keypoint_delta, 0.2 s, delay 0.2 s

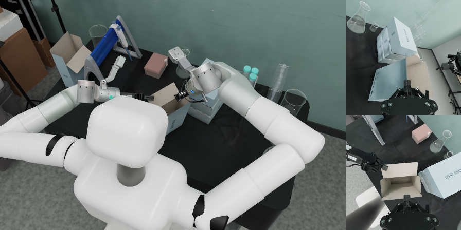R 32 947 710, -28 87 41, 83 0 56, 0. L -85 1019 752, 89 41 21, 45 -71 -54, 1. Camera 1255, 0 83 55, 100 0 0

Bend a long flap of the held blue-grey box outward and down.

R500500500500500500500500500 L532493489502495491508489488
